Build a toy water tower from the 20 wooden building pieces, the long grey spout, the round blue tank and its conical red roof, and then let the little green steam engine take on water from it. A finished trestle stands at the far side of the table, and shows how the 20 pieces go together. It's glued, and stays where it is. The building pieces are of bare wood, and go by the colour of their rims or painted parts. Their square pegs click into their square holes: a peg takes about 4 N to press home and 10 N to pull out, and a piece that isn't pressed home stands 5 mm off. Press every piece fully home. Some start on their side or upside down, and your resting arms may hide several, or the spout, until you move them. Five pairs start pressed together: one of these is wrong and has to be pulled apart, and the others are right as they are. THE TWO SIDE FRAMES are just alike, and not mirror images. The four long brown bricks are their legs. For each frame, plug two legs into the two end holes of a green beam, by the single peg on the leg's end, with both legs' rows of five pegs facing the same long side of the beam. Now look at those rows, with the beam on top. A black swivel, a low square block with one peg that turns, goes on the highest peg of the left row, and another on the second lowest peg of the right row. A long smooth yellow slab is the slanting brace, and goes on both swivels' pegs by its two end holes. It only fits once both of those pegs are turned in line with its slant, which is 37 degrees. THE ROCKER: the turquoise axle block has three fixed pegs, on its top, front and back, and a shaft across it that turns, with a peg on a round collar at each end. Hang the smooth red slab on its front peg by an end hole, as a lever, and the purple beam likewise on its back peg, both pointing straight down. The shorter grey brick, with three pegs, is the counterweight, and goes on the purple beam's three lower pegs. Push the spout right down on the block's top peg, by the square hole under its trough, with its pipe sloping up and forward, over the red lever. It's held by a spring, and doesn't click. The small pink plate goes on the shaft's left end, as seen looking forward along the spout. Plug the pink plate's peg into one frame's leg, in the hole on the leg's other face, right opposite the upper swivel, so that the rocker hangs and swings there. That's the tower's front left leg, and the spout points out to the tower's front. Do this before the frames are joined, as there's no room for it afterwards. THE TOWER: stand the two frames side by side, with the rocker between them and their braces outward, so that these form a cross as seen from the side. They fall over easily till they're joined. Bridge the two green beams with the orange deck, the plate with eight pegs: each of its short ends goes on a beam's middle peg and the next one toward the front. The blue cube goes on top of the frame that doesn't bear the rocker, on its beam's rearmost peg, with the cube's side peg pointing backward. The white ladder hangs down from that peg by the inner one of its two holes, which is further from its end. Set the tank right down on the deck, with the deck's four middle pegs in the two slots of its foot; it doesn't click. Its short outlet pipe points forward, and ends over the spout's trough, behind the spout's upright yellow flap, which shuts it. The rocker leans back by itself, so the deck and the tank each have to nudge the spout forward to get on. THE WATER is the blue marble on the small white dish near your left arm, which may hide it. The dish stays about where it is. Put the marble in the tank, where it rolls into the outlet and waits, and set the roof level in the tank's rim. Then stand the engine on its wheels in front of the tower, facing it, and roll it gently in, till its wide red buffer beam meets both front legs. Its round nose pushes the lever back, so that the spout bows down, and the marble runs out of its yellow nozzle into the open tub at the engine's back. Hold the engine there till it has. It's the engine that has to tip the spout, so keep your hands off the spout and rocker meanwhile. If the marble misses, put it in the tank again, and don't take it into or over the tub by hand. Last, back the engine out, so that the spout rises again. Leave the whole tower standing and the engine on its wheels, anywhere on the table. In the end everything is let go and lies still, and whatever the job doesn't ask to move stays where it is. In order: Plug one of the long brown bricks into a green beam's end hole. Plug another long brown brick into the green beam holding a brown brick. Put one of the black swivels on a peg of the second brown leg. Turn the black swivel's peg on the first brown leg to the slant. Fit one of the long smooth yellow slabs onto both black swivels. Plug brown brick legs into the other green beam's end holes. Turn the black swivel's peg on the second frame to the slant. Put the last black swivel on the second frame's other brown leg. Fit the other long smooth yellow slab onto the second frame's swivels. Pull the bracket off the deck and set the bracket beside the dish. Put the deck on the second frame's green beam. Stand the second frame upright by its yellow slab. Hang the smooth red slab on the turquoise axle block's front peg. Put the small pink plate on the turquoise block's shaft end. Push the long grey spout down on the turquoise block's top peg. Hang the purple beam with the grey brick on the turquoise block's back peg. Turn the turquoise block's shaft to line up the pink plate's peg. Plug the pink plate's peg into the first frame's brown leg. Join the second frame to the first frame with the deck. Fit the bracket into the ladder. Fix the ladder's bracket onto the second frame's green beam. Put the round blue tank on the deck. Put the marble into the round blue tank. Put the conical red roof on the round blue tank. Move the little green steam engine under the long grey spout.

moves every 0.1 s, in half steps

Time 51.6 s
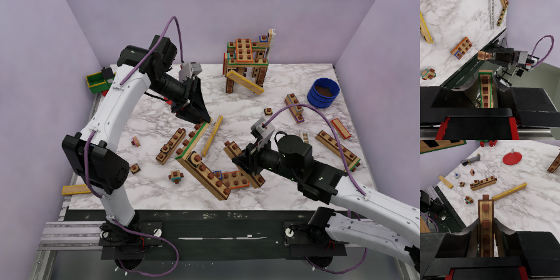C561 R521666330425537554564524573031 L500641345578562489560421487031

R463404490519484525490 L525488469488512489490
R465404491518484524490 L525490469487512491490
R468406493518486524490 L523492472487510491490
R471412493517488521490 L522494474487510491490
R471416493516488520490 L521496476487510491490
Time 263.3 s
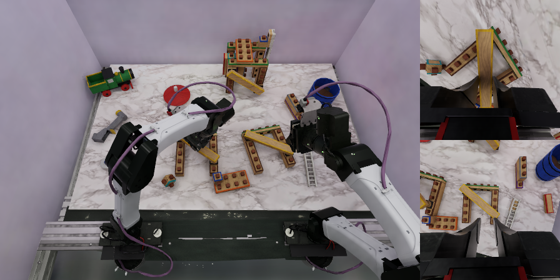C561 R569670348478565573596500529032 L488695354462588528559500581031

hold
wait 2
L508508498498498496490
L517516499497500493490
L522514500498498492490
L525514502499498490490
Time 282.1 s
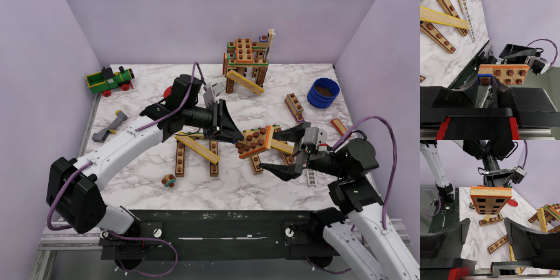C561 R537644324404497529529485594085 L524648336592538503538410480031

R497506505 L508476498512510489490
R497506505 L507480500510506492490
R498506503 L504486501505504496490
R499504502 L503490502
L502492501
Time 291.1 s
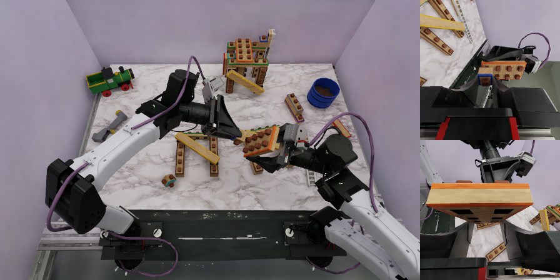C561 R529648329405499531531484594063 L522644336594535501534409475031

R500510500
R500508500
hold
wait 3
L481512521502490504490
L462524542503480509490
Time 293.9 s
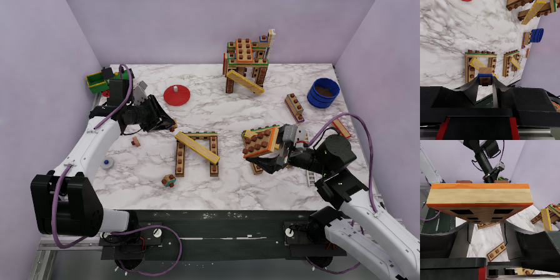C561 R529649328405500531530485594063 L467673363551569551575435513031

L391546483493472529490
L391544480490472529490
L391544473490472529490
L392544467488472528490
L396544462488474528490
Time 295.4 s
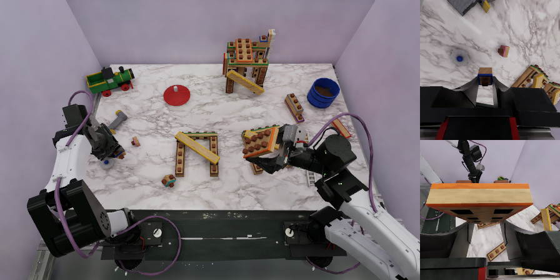C561 R529649328405500531530485594063 L419692345499591542578474557031

L429532407471480522490
L436532409472480520490
L449528421475484517490
L462530431478486514490
L469530441482490512490
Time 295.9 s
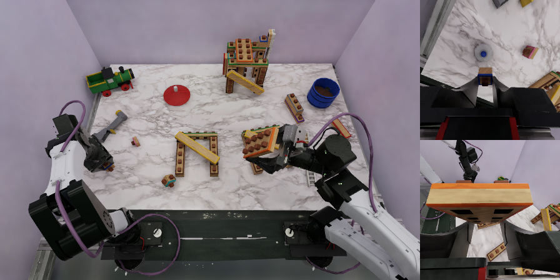C561 R529649328405500531530485594063 L409697334488595530574488566031

L474532445483490511490
L473526453486490510490
L474520463491490511490
L475518469492492512490
L477520470492492512490
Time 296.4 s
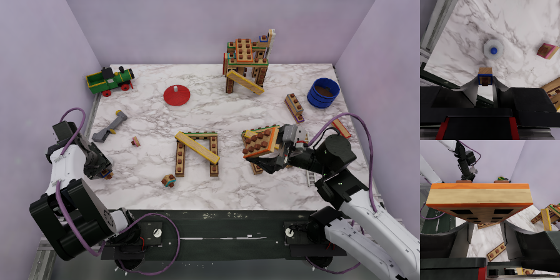C561 R529649328405500531530485594063 L407701329486596525572493569031

L477518470492492509490
L475518469492490509490
L477514473493492510490
L482514476493492510490
L486510478493494507490
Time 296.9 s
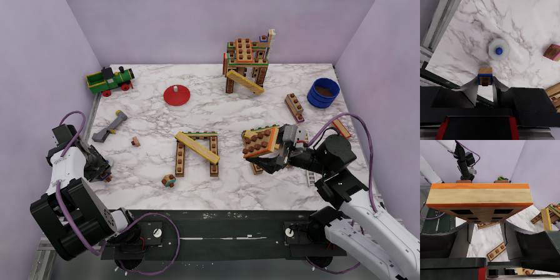C561 R529649328405500531530485594063 L406703327485596523572495570031

L484508480494494508490
L486506481494494508490
L486506481496494507490
L488506482496494507490
L491502489497496505490
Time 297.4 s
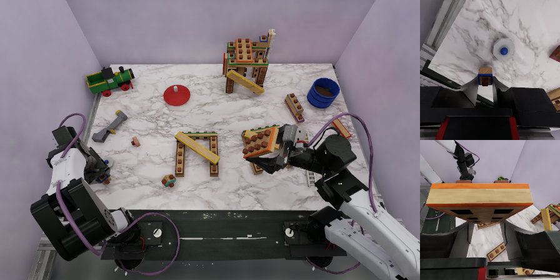C561 R529649328405500531530485594063 L405704325482596521570498571031

L493500496
hold
hold
L500504500
L501510498
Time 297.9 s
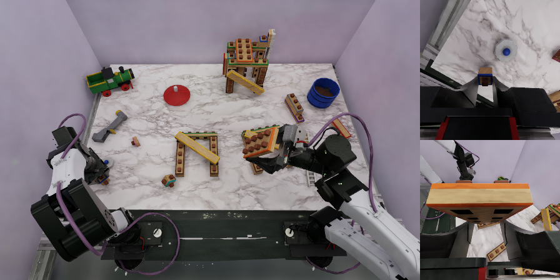C561 R529649328405500531530485594063 L404704324481596520570499571031

L501514496
L502518494
L502518497
L503514499
L502510501
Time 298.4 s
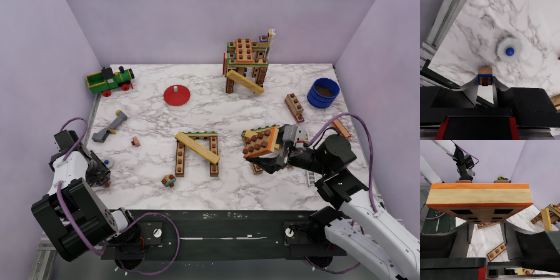C561 R529649328405500531530485594063 L404707323480596520570500572031

L501506503
L501504503
hold
L503504499
L503504499
L503504499
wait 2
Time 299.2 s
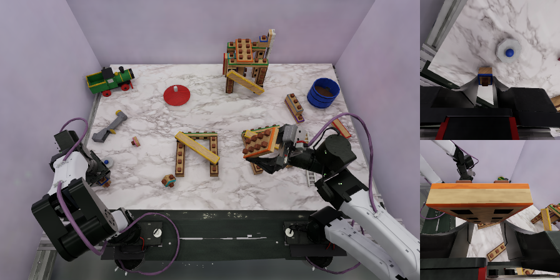C561 R529649328405500531530485594063 L404707323480596520570499571031

hold
L503502499500500500520
L502500501500500500520
L500500500500500500519
hold
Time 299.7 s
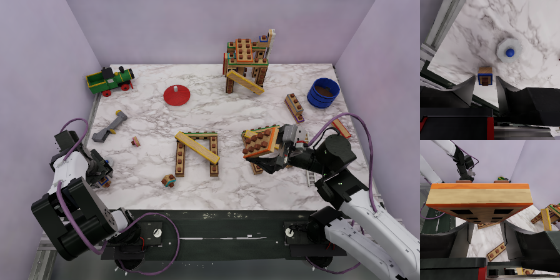C561 R529649328405500531530485594063 L404707323480596520570500572050

hold
hold
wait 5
R492492516507504497490 L505470503501502498537
R483486532514506497490 L510440507502502497537
R477476542518508498490 L512418511503502495525
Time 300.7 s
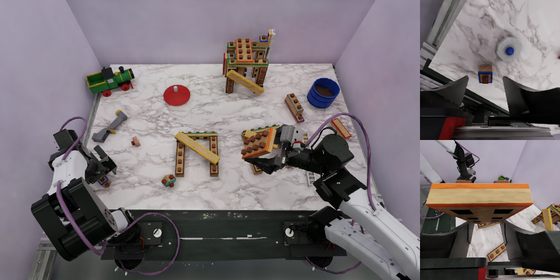C561 R528651329405502530530485594063 L404704323481596520570499571086

R475462556527510499490 L525410531509506489500
R473438559535512502490 L544420542511510481500
R473424559543512504490 L561436545510512471500
R470418559544512505490 L573442549509512465500
R469424561544514505490 L575444550508512462500
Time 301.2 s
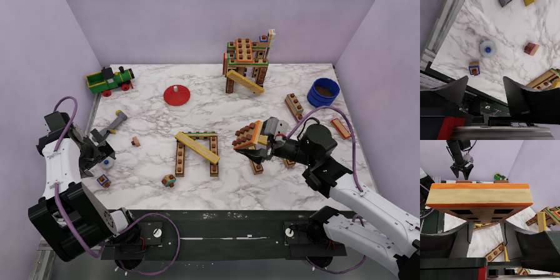C561 R522652338406505534532476592063 L409690333490595528574488566086

R469428561543514504490 L579444550508512462500
R467428560543514504490 L581438549510512463500
R466426559543514504490 L583436545509510461500
R466426559542514506490 L585434542509510461500
R464428558542514506490 L587432539506510458500
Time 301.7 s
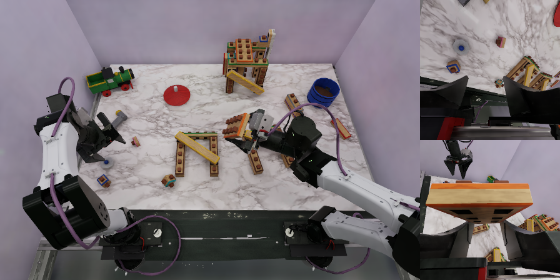C561 R515651346408503538534463586063 L420680343510593535575470559086

R464430558542514506490 L589432535505512460500
R462430557542514506490 L590430531503512459500
R461432556542514506490 L590428526503512459500
R459432554543516507490 L593424523502512458500
R457434553542516506490 L593424519500512457500
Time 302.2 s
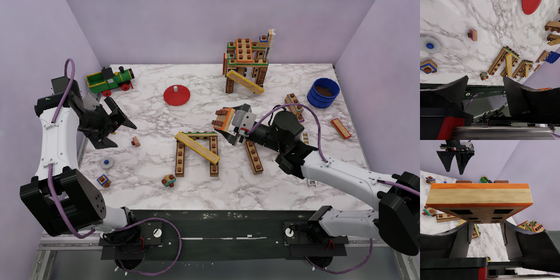C561 R506651354410502543536450579063 L432669351530588537572454551086

R457436551541516508490 L595422515500512457500
R457436551541516508490 L594420510498514456500
R458438549541516508490 L594420507497514457500
R456442548541516508490 L593416504495514456500
R455444547541518508490 L594414500494514455500
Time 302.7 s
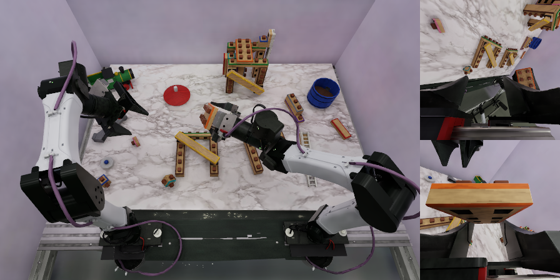C561 R497652361412499547537438569063 L446657355550579535566439544086

R455444542539518509490 L590416495491514456500
R455446539539518509490 L590414490491514456500
R457446536538518508490 L587416485490514457500
R461446534537516510490 L582420482491514460500
R471444529531514511490 L569432483490512465500
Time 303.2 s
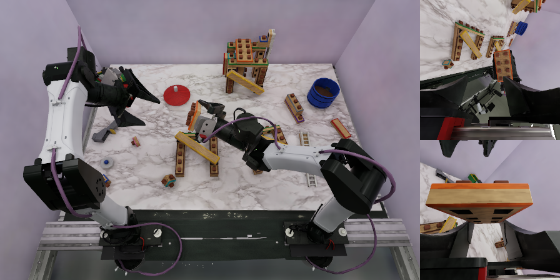C561 R487656365414497552538428558063 L458645356566569530557428540086

R476444525530514513490 L562446483489510469500
R480444523527512513490 L559458484491508474500
R478444522526512512490 L554464483491508477500
R481446518524510511490 L550466485493506481500
R484446516521510512490 L541468489495504482500
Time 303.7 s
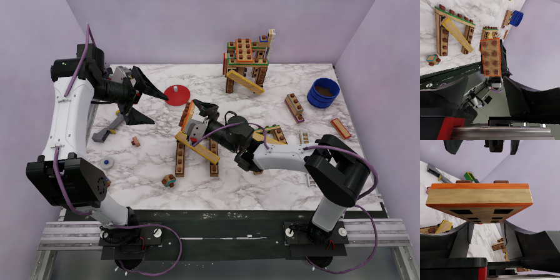C561 R483658367416494554539423551063 L465641355573564524552425541086

R486446514520508513490 L539470492497504483500
R486448514520508513490 L536470493499504483500
R486450514520508513490 L538470494499506483500
R486450514518508512490 L536472493500506486500
R491446513517506514490 L530474491500504486500
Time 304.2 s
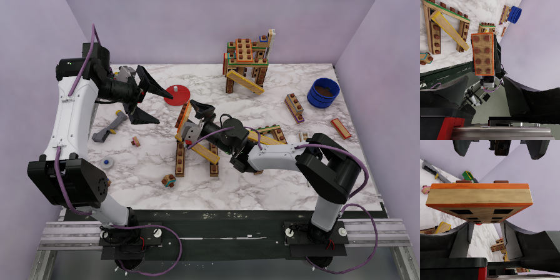C561 R481659367417493556539421547063 L469640355575562523550424542086

R495440511514506514490 L523476494501504488500
R498438511514506514490 L519478493501504488500
R498440511514504514490 L517480492501504488500
R498440511514504514490 L517480492501504488500
R497448508511502512490 L517480492501504491500
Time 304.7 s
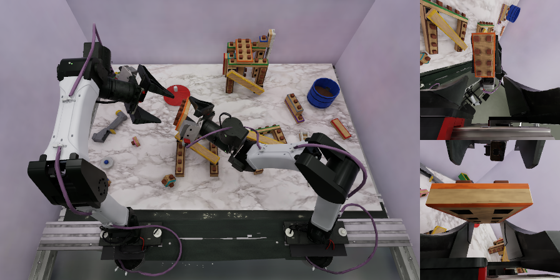C561 R480654368419488557542420543063 L470639355577560522548423542086

R501468506506502509490 L514482493501504491500
R501490503 L512486493502502494500
L505490496
R502504501 L501492498
R502506501 L499496497
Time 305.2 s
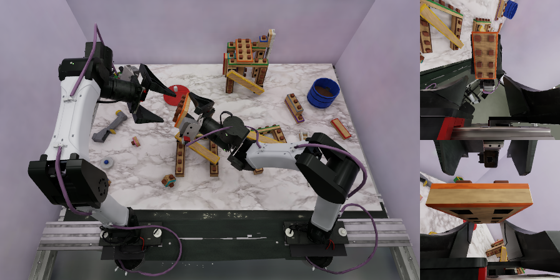C561 R480651369419484557545421541063 L472638355579557521546421542086

R500504500 L499496497
R500506500 L499496497
R500504500 L499498497
R500504500
R500504500
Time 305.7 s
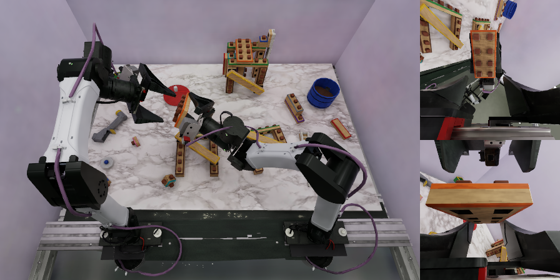C561 R480651369419484557545421541063 L472637354579557522546421541086

R500504500
R500504500 L500504500
R500504500
R500504500
R500504500 L497504501
R500504500 L497504501
R500504500 L498504499
L497504501
L497504501
hold
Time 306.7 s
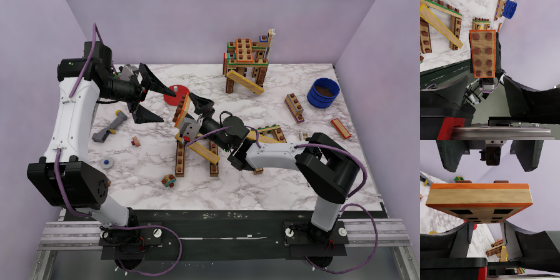C561 R480652369419484557545420541063 L472637354579557522546421540086

hold
L507512500
L517520499
L524526499497498501500
L528520502
L519510508
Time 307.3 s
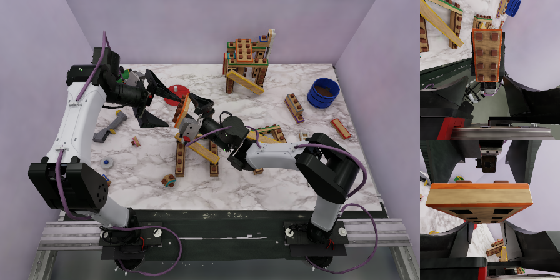C561 R480652369419484557544420541063 L475641353580557519546422543086

L515508510506496502500
L514508512506496502500
L516510508
L517508507
L516506508
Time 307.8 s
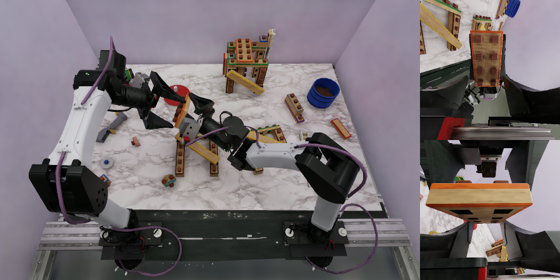C561 R480652369419484557544420541063 L478643353580557520545422543086

L516506508
L513504509
L507504507
L503502507
L501500506
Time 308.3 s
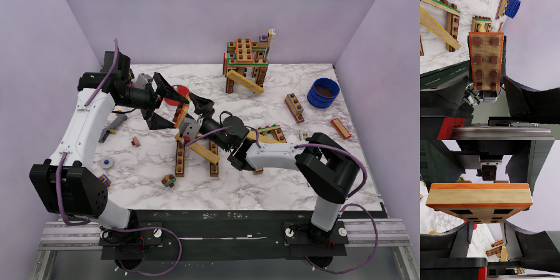C561 R480652369419484557544420541063 L480644354580557521545421543086

L499498504
L501498503
hold
hold
L501500503502500501460
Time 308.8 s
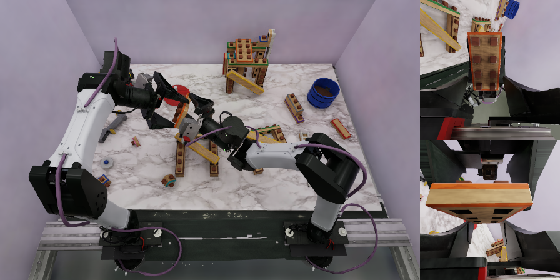C561 R480652369419484557544420541063 L480644354579557522545421542080

L499502502500500500460
L499502502500500500460
L499502502499500502460
L499502502499500502460
L499502502499500502460
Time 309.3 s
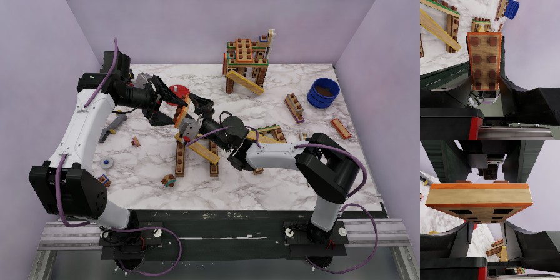C561 R480652369419484557544420541063 L480644354579557522545421542063

hold
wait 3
R502500501500500500519
R500500500500500500519
R500500500500500500518
L502496501
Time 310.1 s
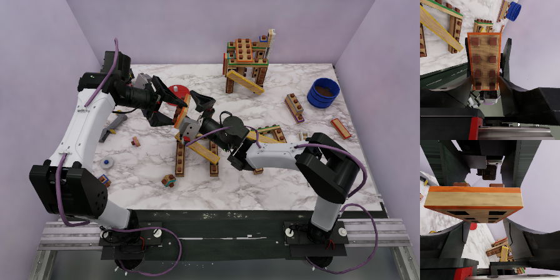C561 R480652369419484557544420541081 L480645354578559522546423543063

L503492499
L504490498
L504492498
L504494498
L504494498
L504494498
L502494497
L501496498
L501496498
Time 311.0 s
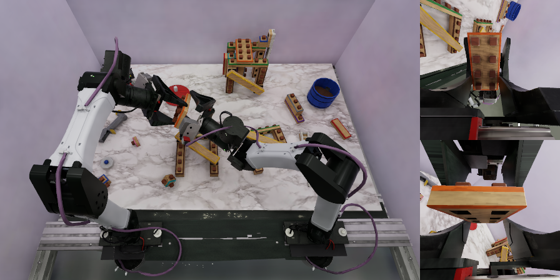C561 R480652369419484557544420541081 L480644354578559522546422543063

L501496498
hold
hold
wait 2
R522502478
R542502458
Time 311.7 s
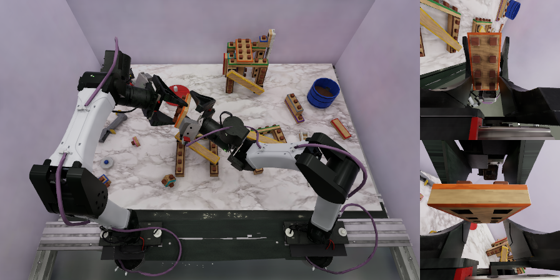C561 R481653368419486557544420542081 L480644354579558522546422542063

R558504442 L499502502
R545486453502500504473 L484512499511498512490
R523470469506500506473 L471524497523498523490
R507476486506500506480 L458534494536498533490
R504492491 L448544492542498542490
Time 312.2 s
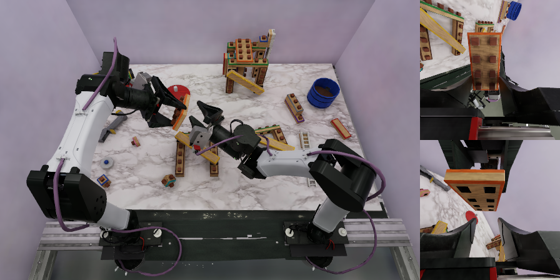C561 R487652363419485557544420542054 L479645352575561526552421534063

R504496491 L441550499544496546490
R504498491 L435552507543496548490
R503496492 L429556513542494549490
R502494494 L425556515542492552490
R479504513491500496500 L422552516541492551490
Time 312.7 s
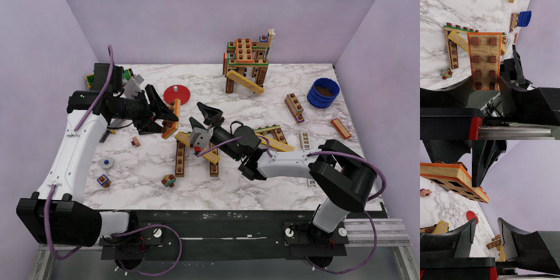C561 R487653362419485557544421542054 L470651349561569540569430515063

R457518529477500492500 L424544517539492550490
R449526533473498490500 L433536521532492543490
R434542545462500485500 L429536520531490544490
R431578550451500477500 L423540518531490547490
R427602552441500470500 L413540515535488552490
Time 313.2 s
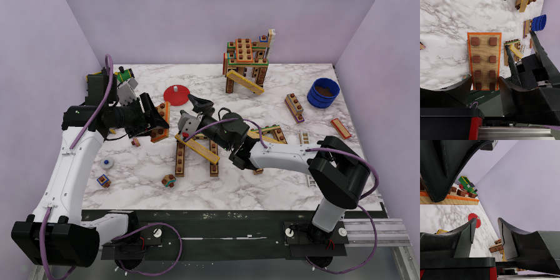C561 R478650368419493558543425551054 L461656348546572552583445503063

R430608547436500470500 L409536514537488556490
R444610537434502468500 L406530515536488558490
R453610531433504467500 L402528517535486559490
R466608523433506467500 L398526516532484560490
R473606516434508466500 L396526512531484562490
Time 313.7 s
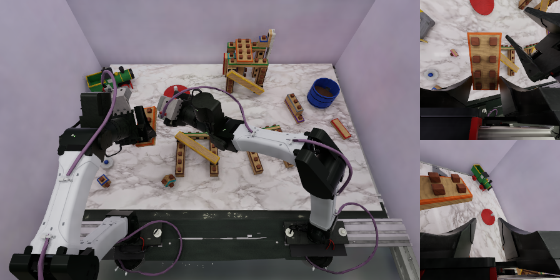C561 R468658374420518557536437569054 L451660346527571565595468496063

R486606507434510466500 L397520511528482562490
R496606502434512466500 L398516509527482561490
R507608493434516466500 L419510513521482545490
R515610488435516464500 L438506517515484532490
R524612482435518464500 L455502521509486518490
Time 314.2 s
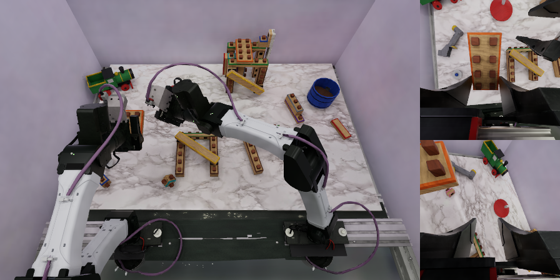C561 R464666375427545552533456584054 L440663344507567574600494496063

R530612477438520463500 L465504520507486514490
R539612471438522463500 L469506518505486511490
R547610466441524463500 L472506517506486509490
R554602462441526463500 L476506515504488508490
R559596458442526461500 L482504509504490505490
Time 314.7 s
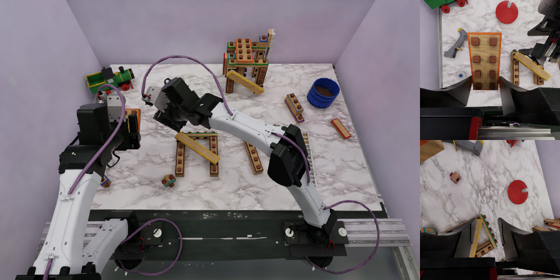C561 R467679371442570541538478590054 L437664346501566575600498500063

R564590454444528461500 L488500507502494504490
R570586448444528461500 L495498504
R577582446447528460500
R576572447452528461500
R571562451458524465500
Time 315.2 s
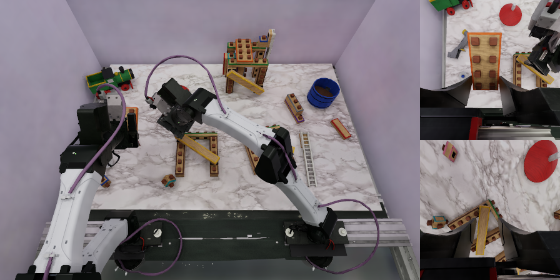C561 R474686364459586530547492588054 L435663347498565576600500502063

R565554457463522468500
R562548462468518472500
R552542469473516475500
R548540472477514477500
R545538475478514478500
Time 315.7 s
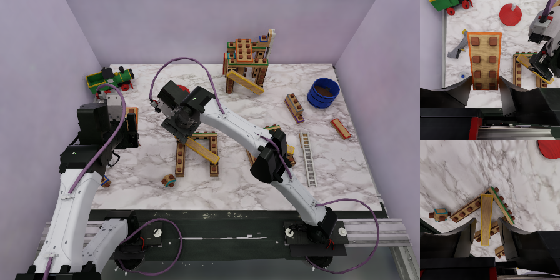C561 R479689359469592522553497585054 L435663347498565576600500502063

R544538477478514478500
R542536477478514478500
R535534483481512482500
R537536484483508482500
R537534484485506483500
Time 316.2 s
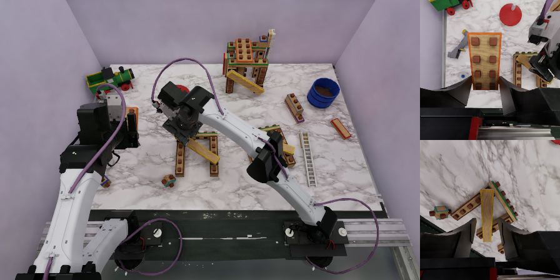C561 R481690357473594520556499583054 L435663347498565576600500502063

R532530488486506486500
R531530489487506487500
R528524490489506488500
R524524489489504488500
R520518492491502492500
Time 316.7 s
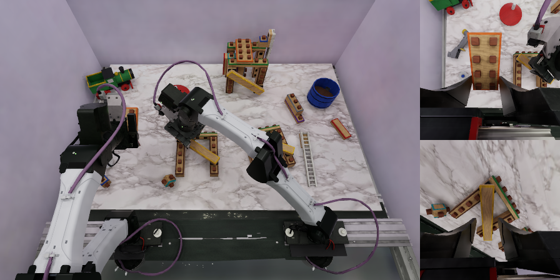C561 R483692356477596516557499582054 L435664347498565576600500502063

R513514494494502494500
R508508498
hold
R496492502
R494492501
R494492501
R496492502
R496492502
R496492502
R496492502
R496492502
R496492502
R497492501
R497492501
R497494501
R497494501
